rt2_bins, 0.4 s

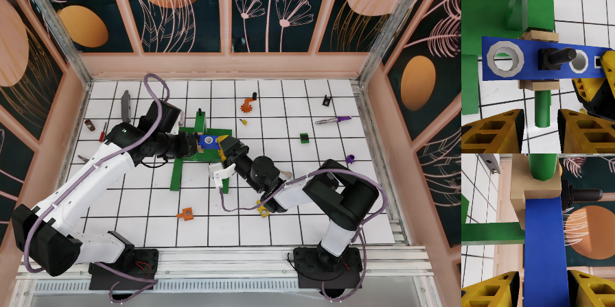R 314 15 185, 75 66 1, 0 -2 100, 36. L 271 108 227, 41 -38 -83, -6 -92 39, 25. Camera -167 -5 967, 49 -1 -87, -1 -100 1

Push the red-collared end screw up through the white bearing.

0 128 128 128 128 128 128 152 129 130 128 130 128 129 186
